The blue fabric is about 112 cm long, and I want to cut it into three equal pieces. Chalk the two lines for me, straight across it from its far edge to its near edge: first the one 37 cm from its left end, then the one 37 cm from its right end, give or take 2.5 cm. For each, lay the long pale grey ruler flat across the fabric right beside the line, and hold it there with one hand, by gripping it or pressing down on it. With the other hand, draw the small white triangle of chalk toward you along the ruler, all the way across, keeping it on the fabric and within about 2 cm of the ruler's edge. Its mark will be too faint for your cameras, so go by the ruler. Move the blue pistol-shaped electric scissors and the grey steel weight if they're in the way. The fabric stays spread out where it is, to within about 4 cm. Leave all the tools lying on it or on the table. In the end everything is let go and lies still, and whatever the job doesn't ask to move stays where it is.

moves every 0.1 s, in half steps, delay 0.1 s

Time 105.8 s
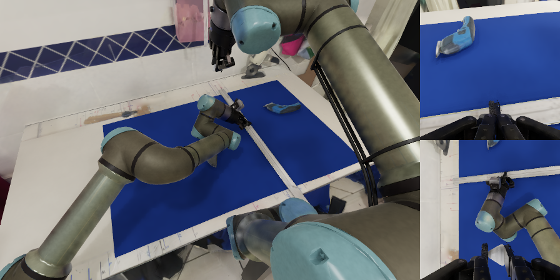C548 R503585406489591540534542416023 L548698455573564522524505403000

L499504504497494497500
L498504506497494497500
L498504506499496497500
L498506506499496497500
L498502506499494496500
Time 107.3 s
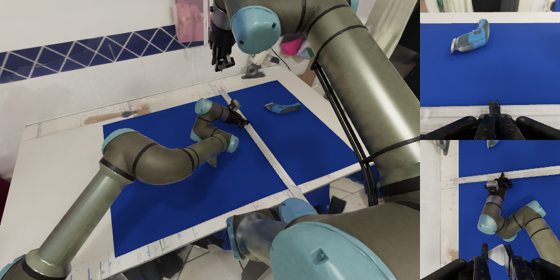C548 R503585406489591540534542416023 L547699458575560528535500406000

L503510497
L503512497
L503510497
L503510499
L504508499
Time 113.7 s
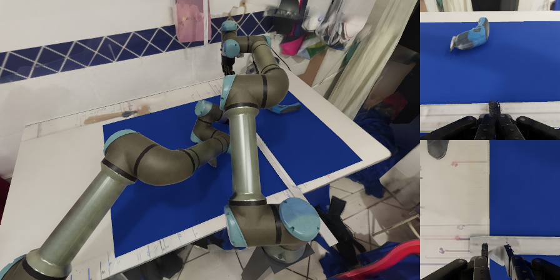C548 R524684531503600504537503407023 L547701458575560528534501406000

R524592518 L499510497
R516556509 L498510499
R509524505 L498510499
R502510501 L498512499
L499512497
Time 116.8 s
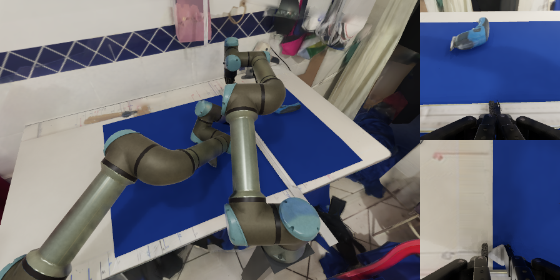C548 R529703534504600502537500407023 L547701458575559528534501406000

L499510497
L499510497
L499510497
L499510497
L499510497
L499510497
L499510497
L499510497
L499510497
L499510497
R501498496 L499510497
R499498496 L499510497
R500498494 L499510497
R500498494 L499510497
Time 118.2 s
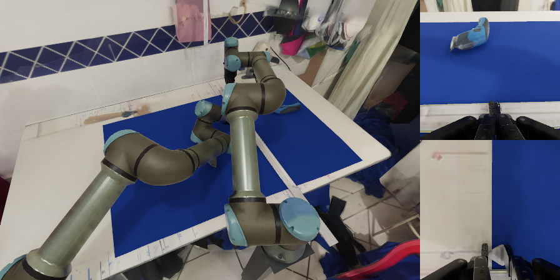C548 R529703534504600502537500407023 L547701458575559528534501406000

R500498492 L499510497
R501498490 L499510497
R500498487 L499510497
R500498485 L499510497
R502496486 L499510497
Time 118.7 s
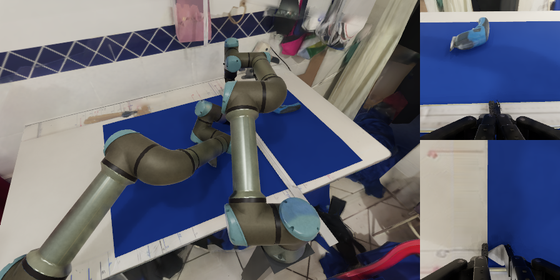C548 R529703532504600502537500407023 L547701458575559528534501406000

R503496484 L499510497
R505496483 L499510497
R508496482 L499510497
R509496480 L499510497
R509496478 L499510497
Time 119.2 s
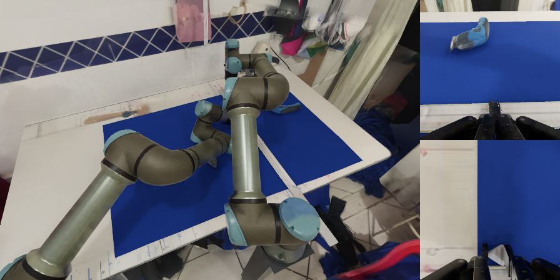C548 R530703528504600502537500407023 L547701458575559528534501406000

R510496476 L499510497
R513496473 L499510497
R513496471 L499510497
R512496468 L499510497
R512496468 L499510497
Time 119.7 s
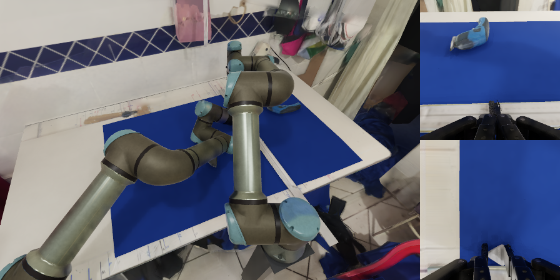C548 R532703522504600502537500407023 L547701458575559528534501406000

R512496468 L499510497
R513496471 L499510497
R512496470 L499510497
R510496474 L499510497
R510496474 L499510497
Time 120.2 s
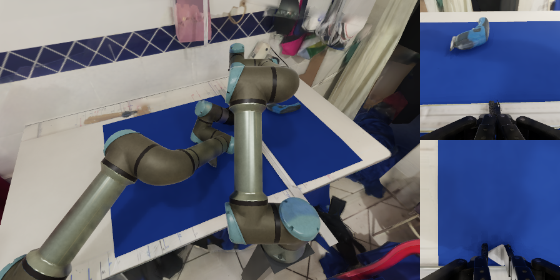C548 R535703515504600502537500407023 L547701458575559528534501406000

R513496473 L499510497
R512496468 L498510499
R512496468 L499510497
R512496470 L499510497
R513496471 L499510497
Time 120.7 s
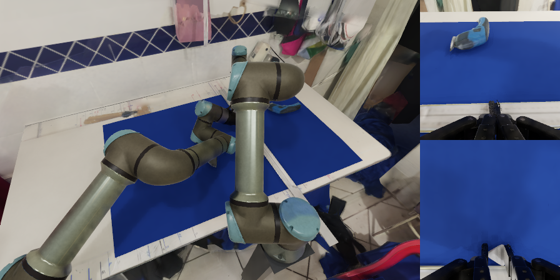C548 R537703509504600502537500407023 L547701458575560528534501406000

R512496470 L498510499
R510496474 L498510499
R510496474 L499510497
R511496472 L499510497
R512496468 L499510497
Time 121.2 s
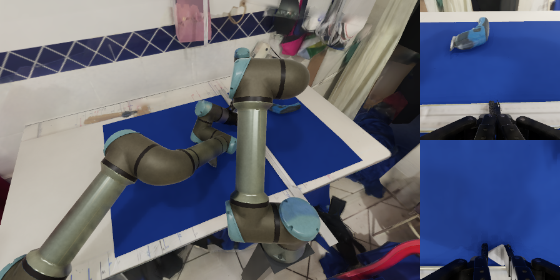C548 R540703502504600502537500407023 L547701458575560528534501406000

R512496470 L498510499
R513496471 L498510499
R512496470 L499510497
R512494468 L499510497
R510494474 L499510497
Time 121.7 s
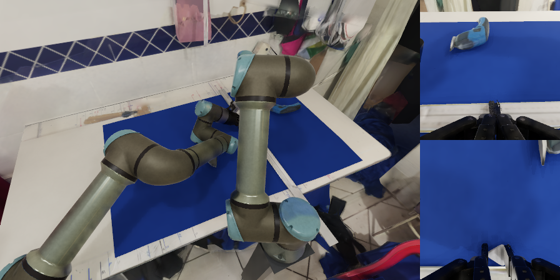C548 R542703495504600502537500407023 L547701458575560528534501406000

R510494474 L498510499
R510496474 L498510499
R512498470 L499510497
R513498473 L499512497
R512498470 L499510497
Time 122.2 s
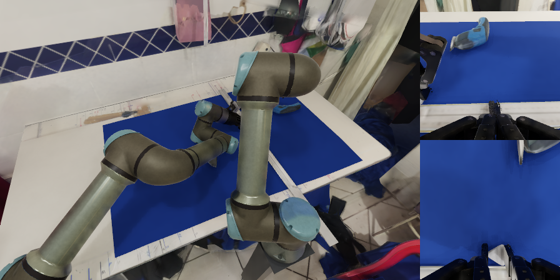C548 R545703489504600502537500407023 L547701458575560528534501406000

R512498468 L498510499
R512498468 L498510499
R510498474 L499510497
R510498474 L499510497
R511498472 L499510497
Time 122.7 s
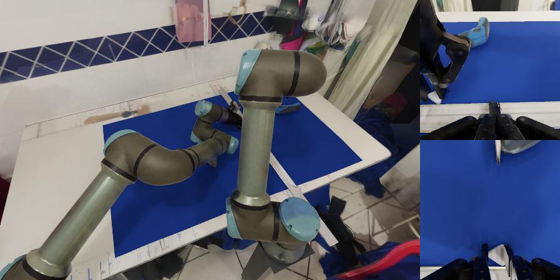C548 R548703483504600502537500407023 L547701458575560528534501406000

R512498468 L498510499
R512498468 L498510499
R512496468 L499510497
R512496468 L499510497
R512498468 L499510497
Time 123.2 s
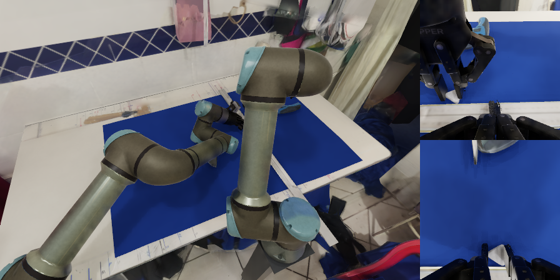C548 R550703476504600502537500407023 L547701458575560528534501406000

R510498474 L498512499
R510498474 L498510499
R511498472 L499510497
R512498468 L499510497
R512498468 L499510497
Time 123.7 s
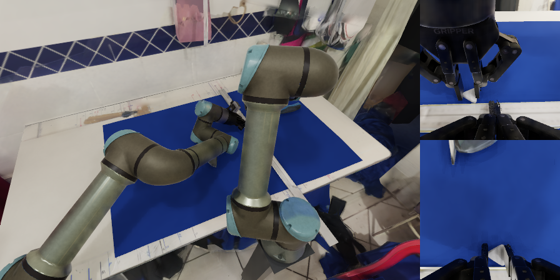C548 R553703470504600502537500407023 L547701458575560528534501406000

R512498468 L498510499
R512498468 L499510497
R512498468 L499510497
R508498473 L499510497
R508498473 L498510499
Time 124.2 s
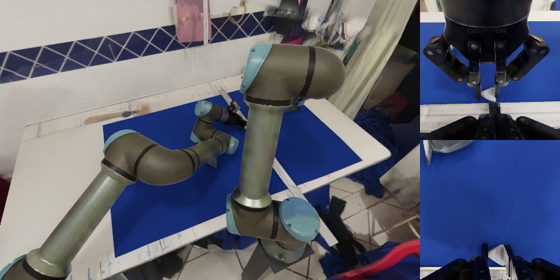C548 R556703463504600502537500407023 L547701458575559528534501406000

R511496472 L498510499
R512496468 L499510497
R512496470 L499510497
R512498470 L499510497
R512500470 L498510499
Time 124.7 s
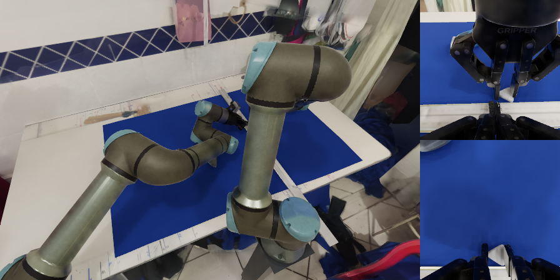C548 R558703456504600502537500407023 L547701458575559528534501406000

R512500470 L498510499
R510500474 L499510497
R511500472 L499510497
R510500469 L499510497
R511500466 L498510499
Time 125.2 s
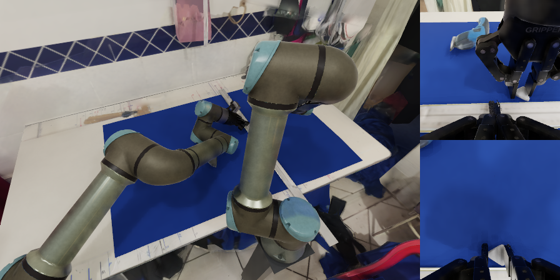C548 R561703450504600502537500407023 L547701458575559528534501406000

R510500468 L498510499
R512498468 L499510497
R512498468 L499510497
R513498466 L499510497
R508498473 L498510499
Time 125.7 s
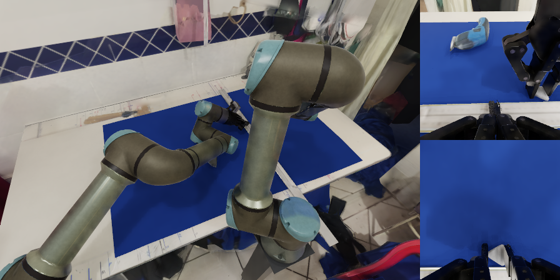C548 R563703443504600502537500407023 L547701458575559528534501406000

R508498473 L498510499
R510498474 L499510497
R512498468 L499510497
R512500468 L499510497
R510500468 L498510499
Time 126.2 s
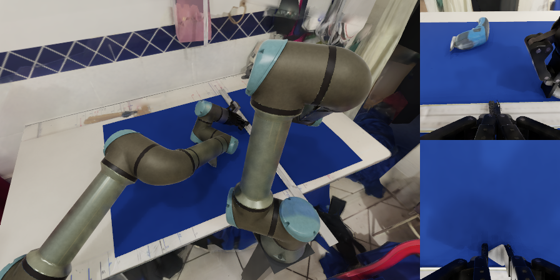C548 R566703437504600502537500407023 L547701458575559528534501406000

R512500470 L498512499
R510500468 L499510497
R508498473 L499510497
R509498471 L499510497
R511498472 L498510499
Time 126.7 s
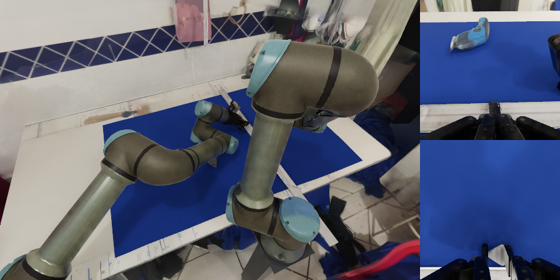C548 R568703430504600502537500407023 L547701458575559528534501406000

R512498468 L498510499
R512498470 L499510497
R512498470 L499510497
R512498470 L499510497
R512498468 L498510499
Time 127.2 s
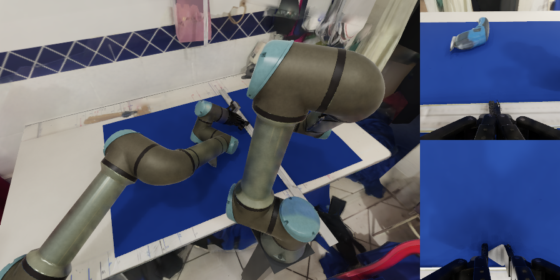C548 R571703423504600502537500407023 L547701458575559528534501406000

R510500474 L498510499
R510500474 L499510497
R508500473 L499510497
R510500468 L499510497
R510500468 L498510499
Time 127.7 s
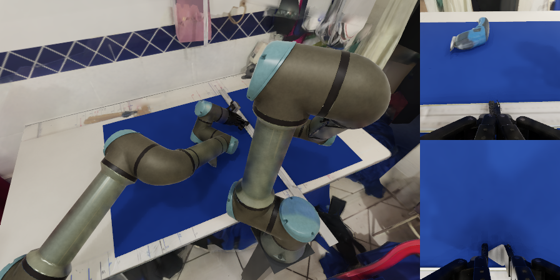C548 R574703417504600502537500407023 L547701458575559528534501406000

R510500468 L498510499
R510498468 L499510497
R512498468 L499510497
R510498474 L499510497
R510500474 L498512499
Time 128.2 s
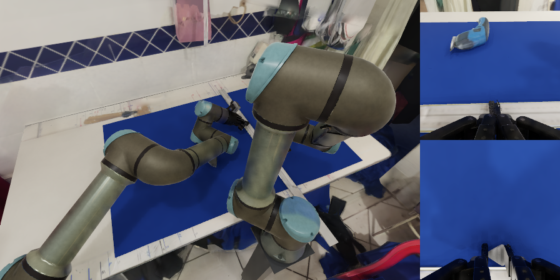C548 R576703410504600502537500407023 L547701458575559528534501406000

R508502473 L498510499
R510502468 L499510497
R510502468 L499512497
R511500466 L499510497
R510500468 L498510499
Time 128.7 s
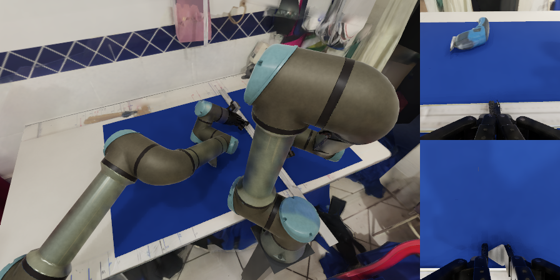C548 R579703404504600502537501407023 L547701458575559528534501406000

R510500468 L498510499
R508500473 L499510497
R508500473 L499510497
R509500471 L499510497
R510500468 L500510500
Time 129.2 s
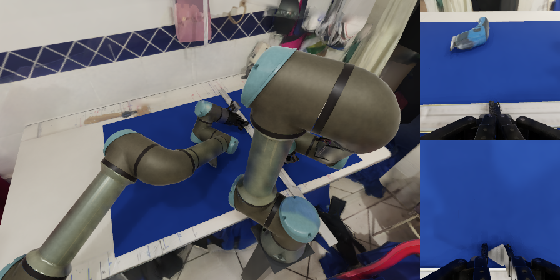C548 R581703398504600502537500407023 L547701458575559528534501406000

R510500468 L500510500
R510498468 L499510497
R510500468 L499512497
R510500468 L499512497
R508502475 L499512497
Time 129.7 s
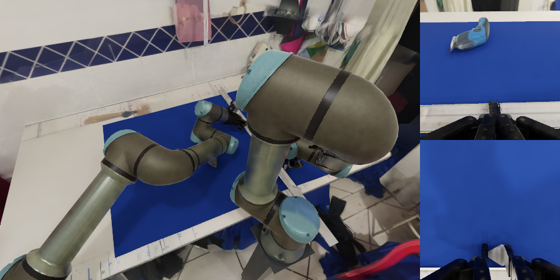C548 R584703390504600502537500407023 L547701458575559528534501406000

R508500473 L499510497
R508500473 L499510497
R510500468 L499512497
R510500469 L499510497
R510500468 L499510497
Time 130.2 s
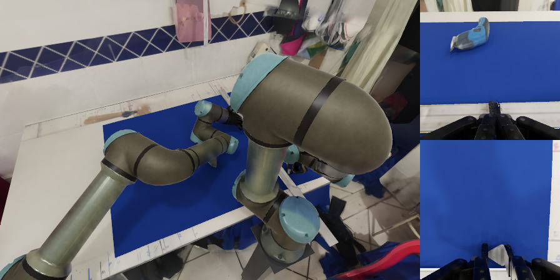C548 R587703384504600502537500407023 L547701458575559528534501406000

R510500468 L499510497
R510502469 L499510497
R508502475 L499510497
R507502477 L499510497
R505500477 L499510497
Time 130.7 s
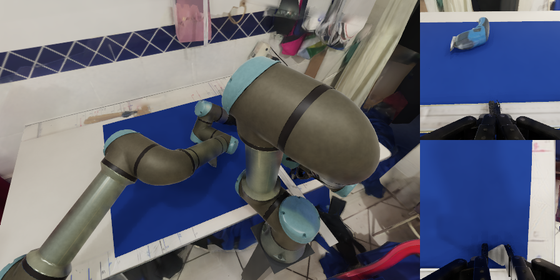C548 R589703378504600502537500407023 L547701458575559528534501406000

R505500477 L499510497
R505500478 L499510497
R505500483 L499510497
R505500485 L499510497
R504500487 L499510497
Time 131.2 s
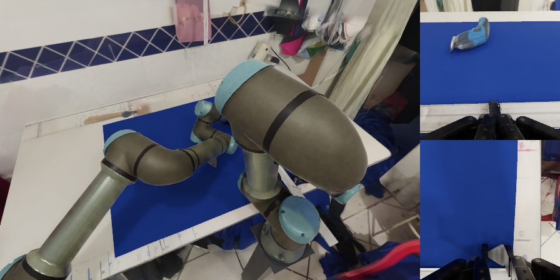C548 R591703373504600502537500407023 L547701458575559528534501406000

R502500486 L499510497
R502500488 L499510497
R503502490 L499510497
R502504492 L499510497
R502502492 L499510497
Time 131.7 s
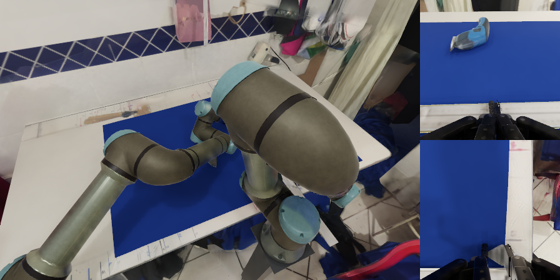C548 R592703371504600502537500407023 L547701458575559528534501406000

R500502492 L499510497
R499500491 L499510497
R500500494 L499510497
R500500494 L499510497
R500500494 L499510497
